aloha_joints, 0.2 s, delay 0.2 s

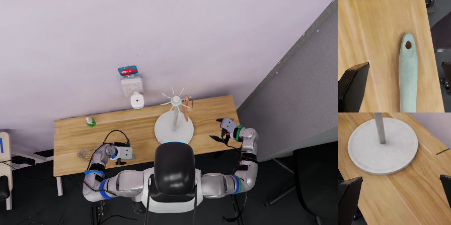R joints -11 -50 -4 17 16 3 77, 270 -195 171, 31 77 -56, 92 -38 -1, 80. L joints 4 53 -13 5 18 -11 -60, 149 230 64, 8 -38 -92, -100 1 -9, 71. Camera -43 6 1249, 33 1 -94, 4 -100 0
[0.064, 0.920, -0.220, 0.092, 0.306, -0.200, -1.052, 0.89, -0.189, -0.867, -0.074, 0.294, 0.276, 0.048, 1.336, 1.00]

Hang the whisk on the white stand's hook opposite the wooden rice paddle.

[-0.080, 0.812, -0.327, 0.494, 0.407, -0.424, -0.926, 0.66, -0.189, -0.867, -0.074, 0.294, 0.276, 0.048, 1.336, 1.00]
